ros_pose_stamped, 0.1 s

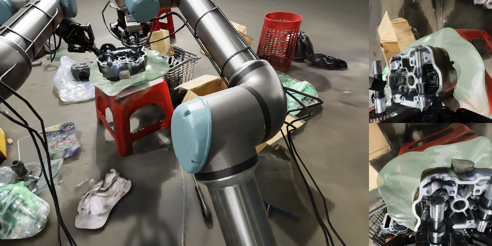R 696 224 410, 42 13 -90, -31 95 0, 28. L 686 360 375, 12 -67 -73, -12 72 -68, 0. Camera -123 -3 759, 75 4 -66, 5 -100 1
right_pose: {position: {x: 0.6962, y: 0.2236, z: 0.4105}, orientation: {x: -0.155, y: 0.962, z: 0.034, w: 0.223}}
right_gripper: {position: 0.0281}
left_pose: {position: {x: 0.6862, y: 0.3599, z: 0.3746}, orientation: {x: -0.079, y: 0.926, z: -0.366, w: 0.035}}
left_gripper: {position: 0.0004}

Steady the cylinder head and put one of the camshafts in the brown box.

right_pose: {position: {x: 0.6771, y: 0.1796, z: 0.4650}, orientation: {x: -0.154, y: 0.962, z: 0.034, w: 0.225}}
right_gripper: {position: 0.0009}
left_pose: {position: {x: 0.6854, y: 0.3589, z: 0.3718}, orientation: {x: -0.080, y: 0.927, z: -0.366, w: 0.031}}
left_gripper: {position: 0.0000}
